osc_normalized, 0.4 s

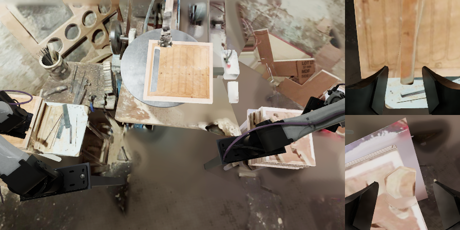R 83 -685 -211, 35 -25 -91, -57 -82 1, 87. L 264 547 -202, 11 63 -77, 96 -27 -9, 54. Camera -65 -43 716, 29 -5 -96, -18 -98 0

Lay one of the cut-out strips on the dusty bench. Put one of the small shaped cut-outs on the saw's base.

[0.005, 0.000, 0.000, 0.000, 0.000, 0.000, -1.00, -0.002, -0.002, 0.000, -0.006, -0.001, -0.001, -0.27]
